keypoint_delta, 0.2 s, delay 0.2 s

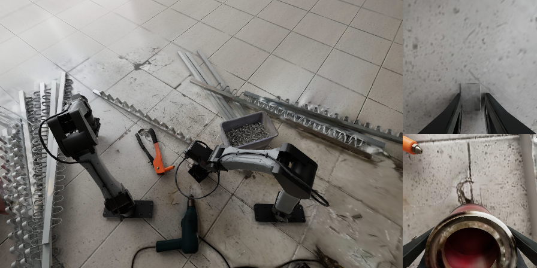R -10 867 327, -26 94 22, 66 1 75, 79. L -536 897 512, -21 98 -1, -5 0 100, 27. Camera 911, 0 87 50, 100 0 0

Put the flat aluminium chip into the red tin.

R503467498491502489513500515 L504501494506500484502499512
